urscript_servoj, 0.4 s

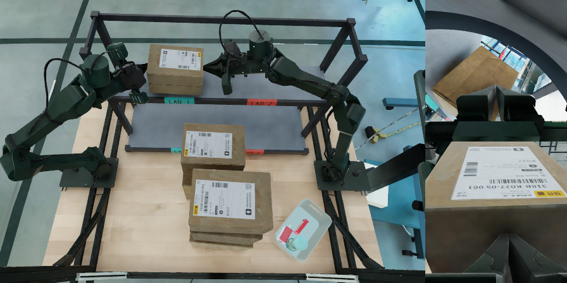R joints -32 108 102 -8 -30 -7, 247 52 367, 6 98 -20, 100 -6 1, 0. L joints 42 53 63 -25 -12 56, 237 242 386, 77 -58 -25, 48 28 83, 0. Camera -331 45 1028, 43 -2 -90, 0 -100 3
servoj([-0.5667, 1.8893, 1.7868, -0.1321, -0.5200, -0.1290]) # right
rq_move(255) # right
servoj([0.7306, 0.9312, 1.1038, -0.4357, -0.2096, 0.9689]) # left
rq_move(255) # left

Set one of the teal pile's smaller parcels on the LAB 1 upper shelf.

servoj([-0.5597, 1.8920, 1.7377, -0.0770, -0.5173, -0.1279]) # right
servoj([0.7353, 0.9209, 1.0404, -0.3856, -0.1877, 0.9792]) # left
